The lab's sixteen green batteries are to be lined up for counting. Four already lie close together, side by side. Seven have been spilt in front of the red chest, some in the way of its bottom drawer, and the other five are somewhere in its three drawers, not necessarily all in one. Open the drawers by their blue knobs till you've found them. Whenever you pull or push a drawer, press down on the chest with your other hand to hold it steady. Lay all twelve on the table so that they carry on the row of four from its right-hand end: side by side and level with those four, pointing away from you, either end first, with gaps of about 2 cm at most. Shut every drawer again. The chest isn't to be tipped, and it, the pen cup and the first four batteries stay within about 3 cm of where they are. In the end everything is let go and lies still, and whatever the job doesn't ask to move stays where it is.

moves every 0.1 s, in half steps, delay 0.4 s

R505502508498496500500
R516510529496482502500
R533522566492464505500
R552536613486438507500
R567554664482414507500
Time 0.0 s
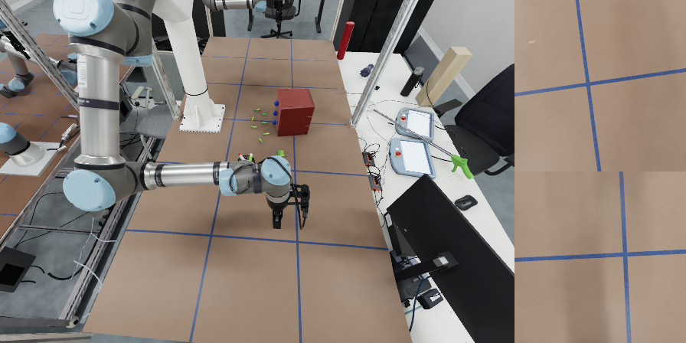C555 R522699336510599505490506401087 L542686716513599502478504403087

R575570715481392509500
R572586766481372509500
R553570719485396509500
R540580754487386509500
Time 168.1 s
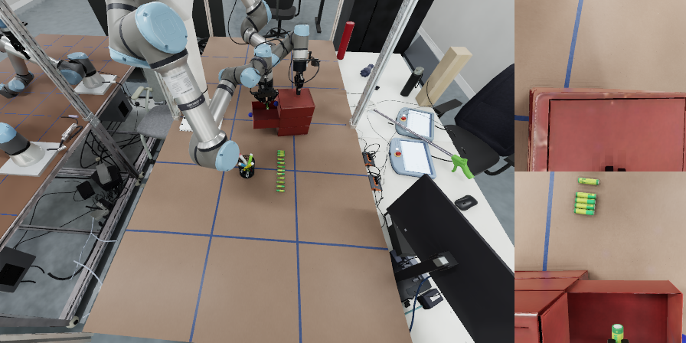C555 R515703498510599510401510496009 L560700523504590457509457410008

R562590329502580504492
R555590314502584504492
R548590296502588504492
R542596269502598504492
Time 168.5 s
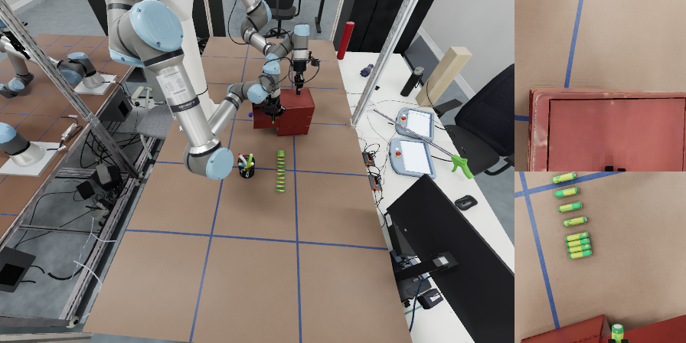C555 R525715480510599507405507530009 L560700523504590457509457410008

R531576311502578504492
R522574298502582504492
R511572287504584504492
R502572269504590504492
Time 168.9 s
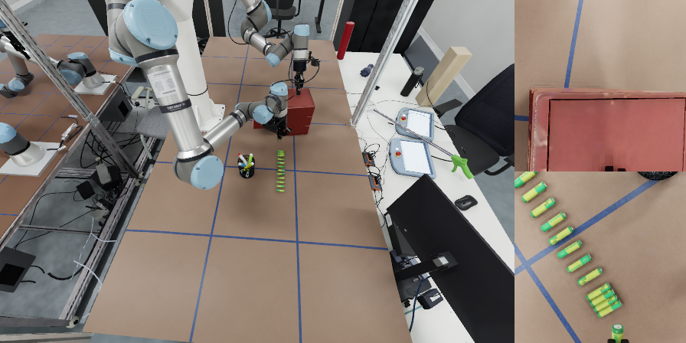C555 R533726457510599504422505563009 L560700523504590457509457410008

R492570260504594504492
R482564267504590502492
R473554285504582502492
R469544314504572502492
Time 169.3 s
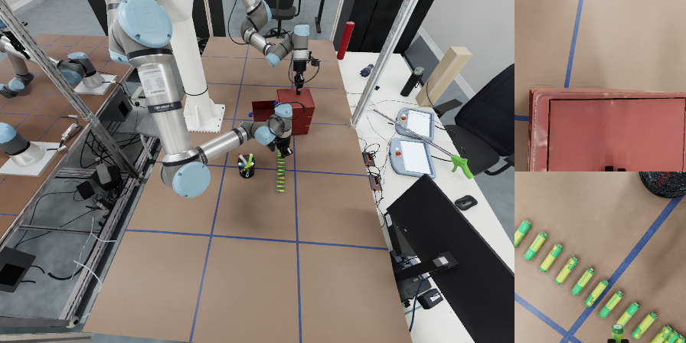C555 R536736433510600502449503586009 L560700523504590457509457410008

R469534348502558502492
R476526389502542502492
R483516429502528500492
R489510459500516500492
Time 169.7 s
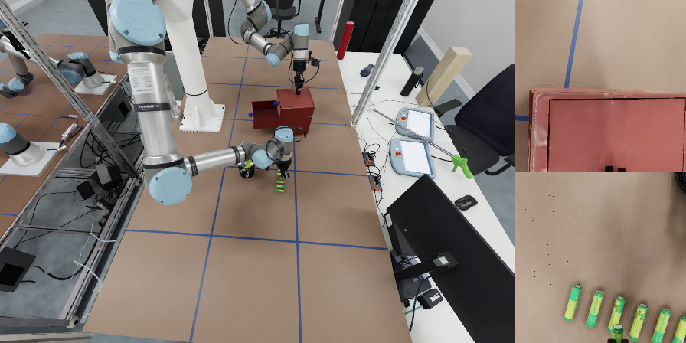C555 R535743405509600500484501599009 L560700523504590457509457410008

R495506478500508500492
R495504488
R498502494
R498502496
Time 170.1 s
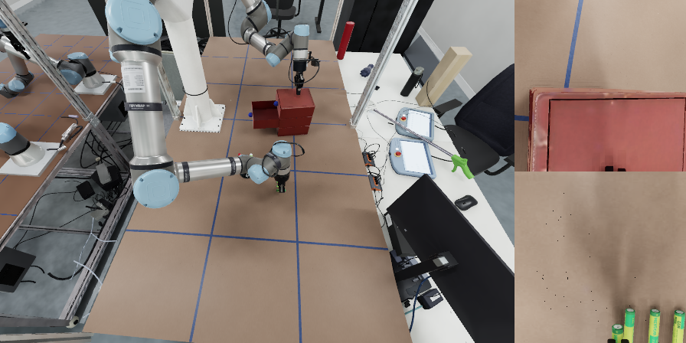C555 R532747390509600500504500600009 L560700523504590457509457410008

hold
hold
hold
R498514500
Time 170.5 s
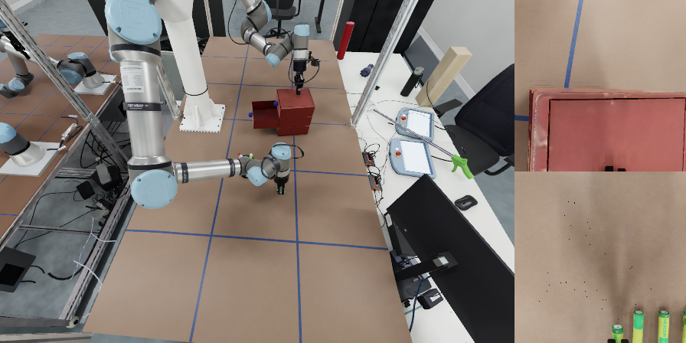C555 R531747388509600499506500600009 L560700523504590457509457410008

R498526500
R498528502
R498534504
R500536504
R500528504
R500522504
R500514504500500500514
R500510504500500500507
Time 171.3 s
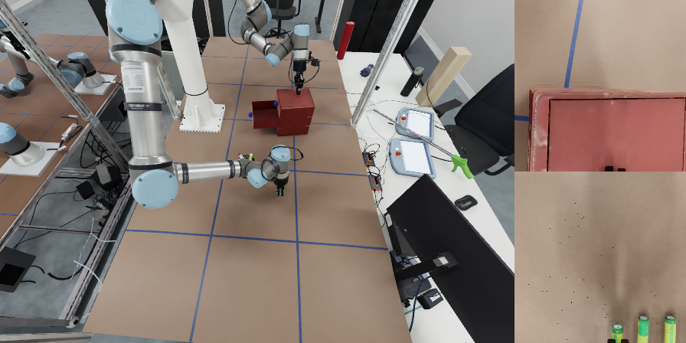C555 R531750388509600499507500600009 L560700523504590457509457410008

R500506504500500500507
R500502504500500500507
R500474504
R500446504
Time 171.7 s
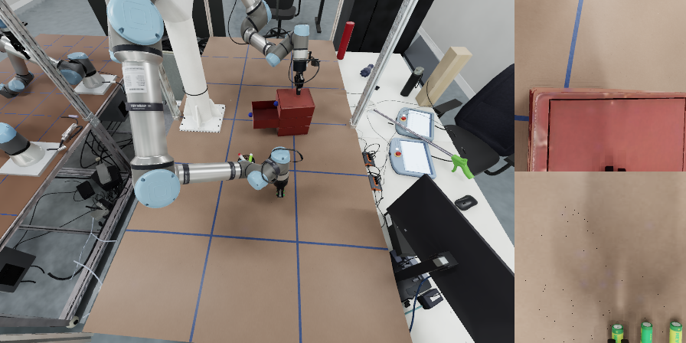C555 R531753388509600499507500600009 L560700523504590457509457410008

R488414531500498498500
R476392556
R462384591502496496500
R452384616502494494500
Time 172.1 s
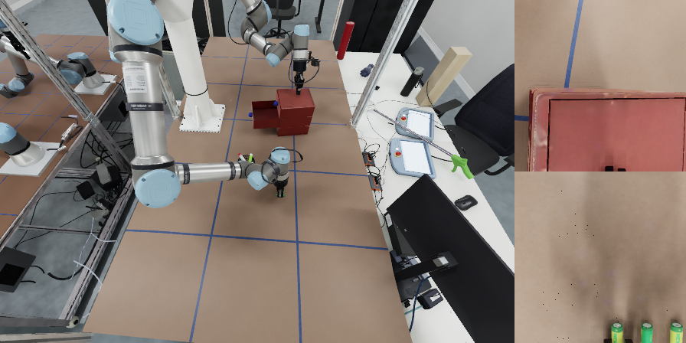C555 R531753388509600499507500600015 L560700523504590457509457410008

R445386632499494492500
R455416605500494494500
R451416610500496494500
R450416614500496494500
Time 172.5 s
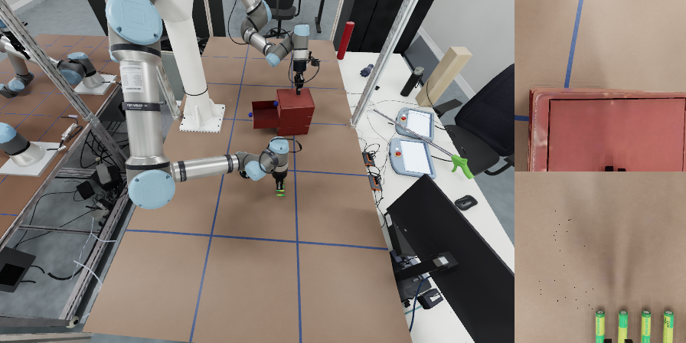C555 R529741394510600499506500600015 L560700523504590457509457410008

R445408626500494494500
R441400636499494492500
R453422607500496494500
R453420609502496494500
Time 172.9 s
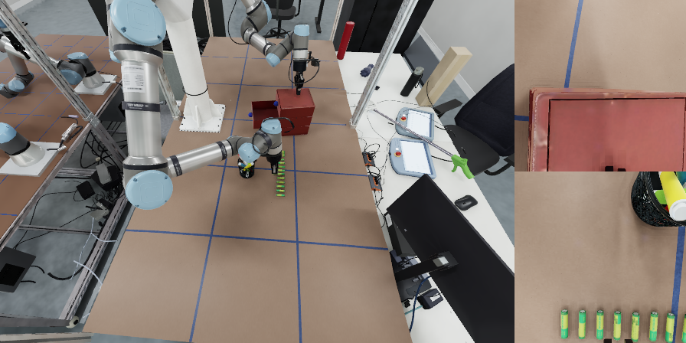C555 R523729408513599500504500600015 L560700523504590457509457410008

R452416616502494494500
R447408628502494494500
R441400638499494492500
R453422607500496494500
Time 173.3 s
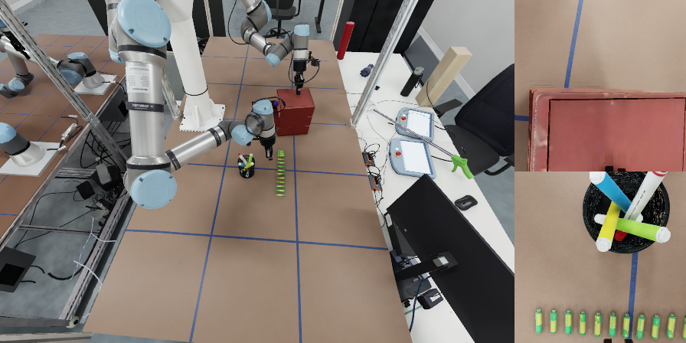C555 R517719422515599500502500600015 L560700523504590457509457410008

R451420610500496494500
R453422605500496494500
R453420609502494494500
R464438585502496496500
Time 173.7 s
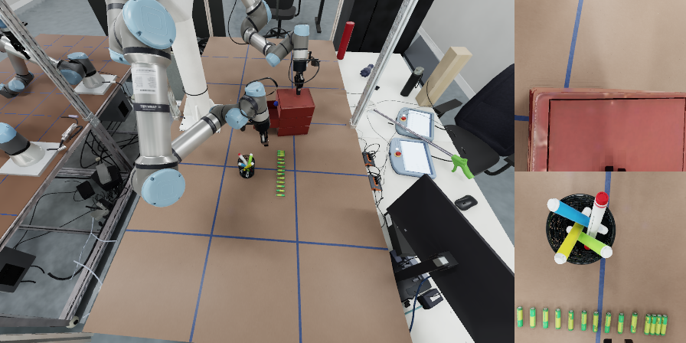C555 R511708437518598500500500600015 L560700523504590457509457410008

R474458560
R484476535
R491488519
R495494510
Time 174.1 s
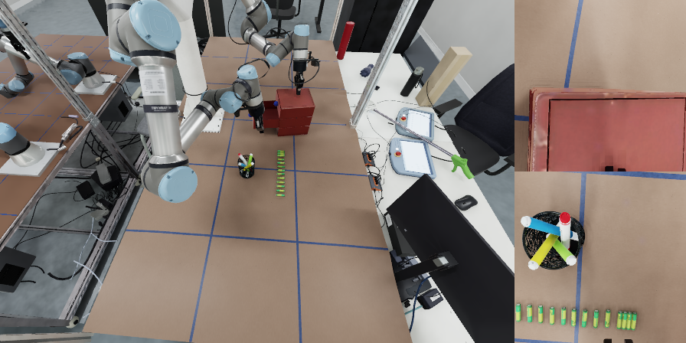C555 R506699449521598500499500600015 L560700523504590457509457410008

R496496506
R498498504
hold
hold
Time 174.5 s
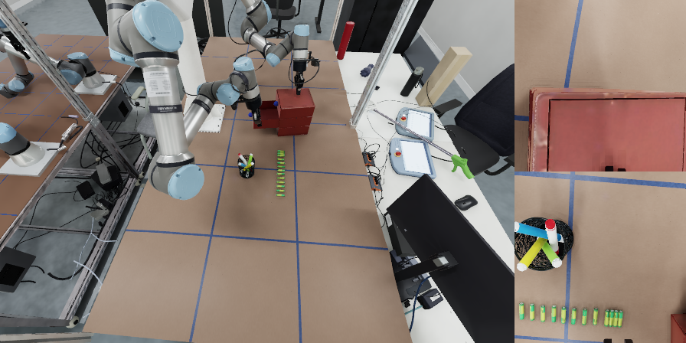C555 R504695455521598501498499600015 L560700523504590457509457410008

hold
R499508512498498500500
R493530551496498498500
R479558606496496494500
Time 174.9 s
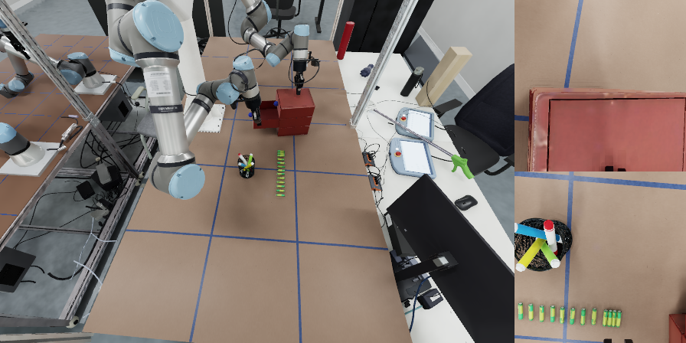C555 R503694455521598501498499600015 L560700523504590457509457410008

R460586669495494492500
R429602727495492488500
R437582691497492490500
R411578715499492490500
R391568720503492490500
R410550673503494492500
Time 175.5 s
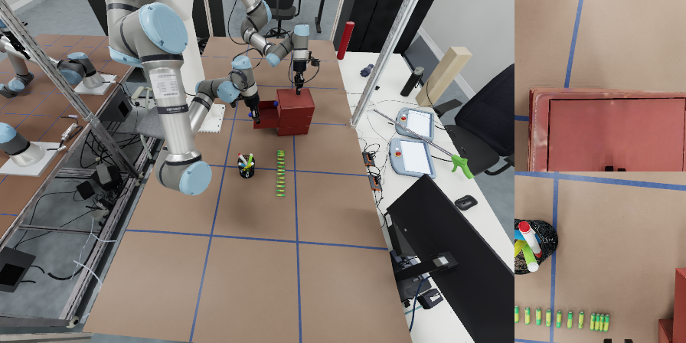C555 R501700467523597500496501600015 L560700523504590457509457410008

R403542667503494492500
R419530630504496494500
R440520592502498496500
R462512557
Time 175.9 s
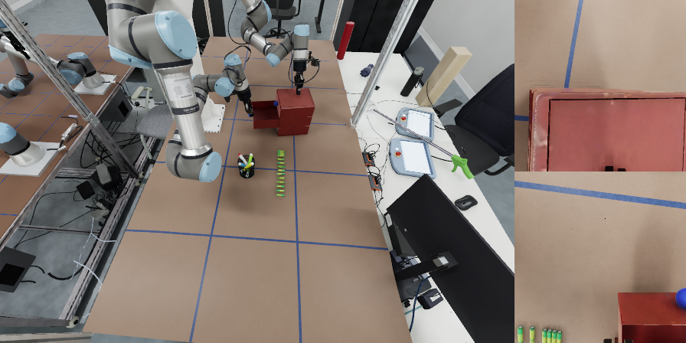C555 R492710492527596500493502600015 L560700523504590457509457410008

R478506532
R489504515
R496504506
hold
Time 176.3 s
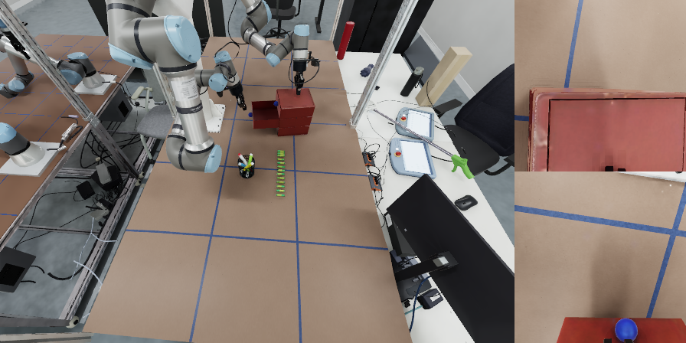C555 R482714509530595502491500600015 L560700523504590457509457410008

hold
hold
hold
hold
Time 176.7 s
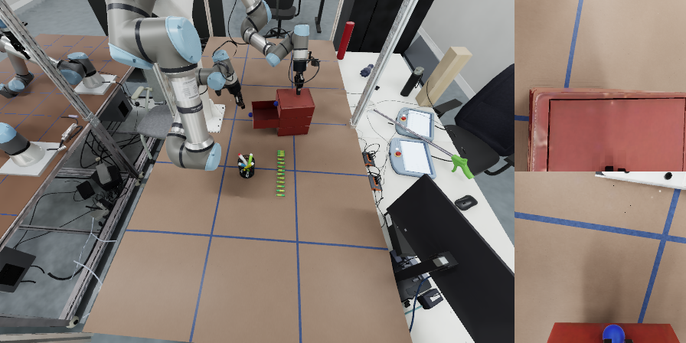C555 R480714512531595503491500600015 L560700523504590457509457410008

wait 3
R500510500
R500522500
R502534500
R502542498
R502544498
R500546498
R500546498
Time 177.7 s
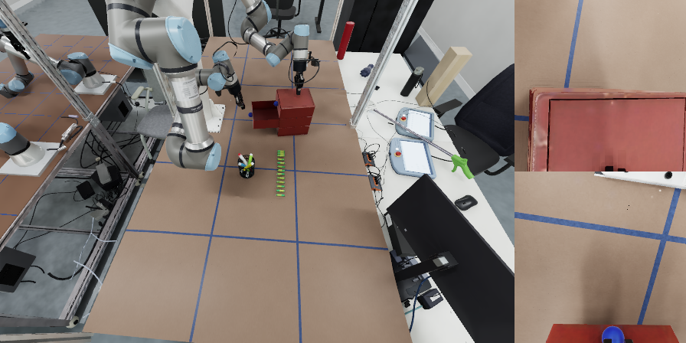C555 R480716512531595503491500600015 L560700523504590457509457410008

R500548498
R502550500
R502546500
R508540499
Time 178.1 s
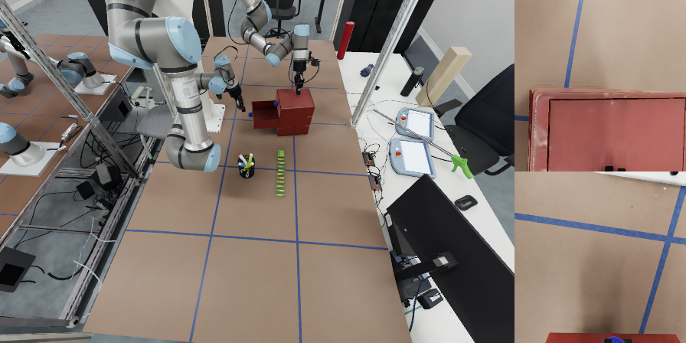C555 R480721512531595503491500600015 L560700523504590457509457410008

R514532499
R524522500502500496500
R536512502501500492500
R542506501501500490500
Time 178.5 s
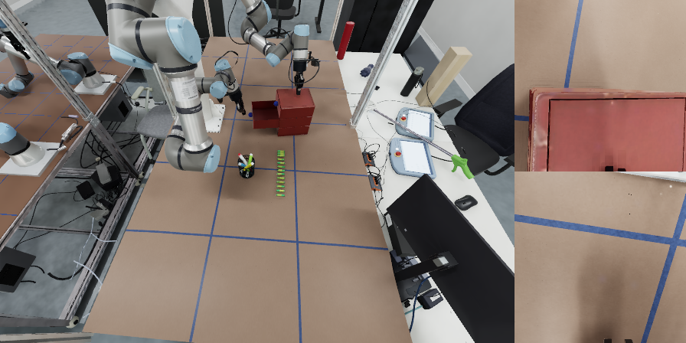C555 R481726512531595503491500600015 L560700523504590457509457410008

R548502503501500488500
R550500503501500486500
R552500504501500486500
R544498503501500488500
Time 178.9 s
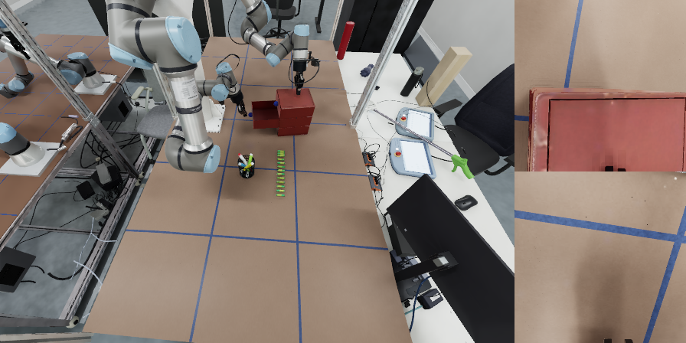C555 R483729513532595503491500600015 L560700523504590457509457410008

R544498503501500488500
R544498503501500488500
R546498505501500486500
R550498505501500486500
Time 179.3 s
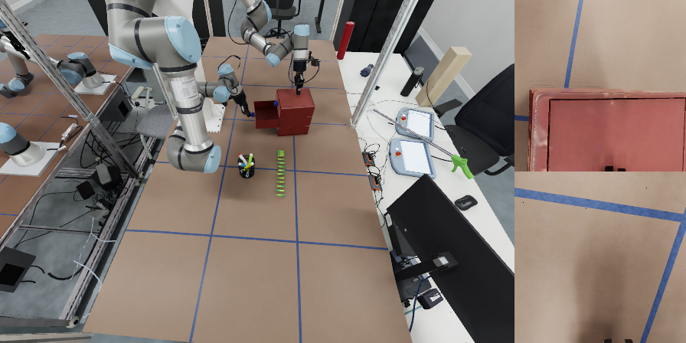C555 R489730513537593503491500600015 L560700523504590457509457410008

R550498505501500486500
R552498504501500486500
R542498505501500488500
R544498505501500488500
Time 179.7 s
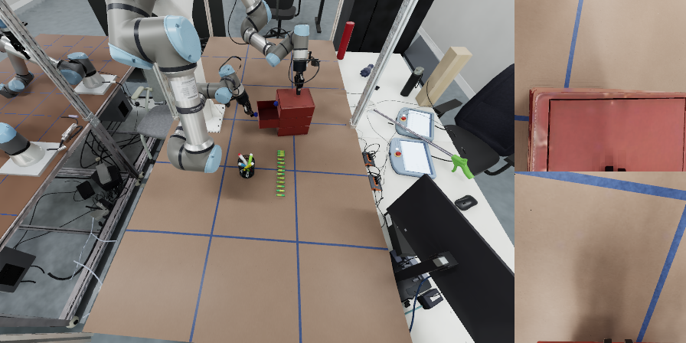C555 R494730513541591504491500600015 L560700523504590457509457410008

R544498505501500486500
R546498505501500486500
R550498505501500486500
R550498505501500486500
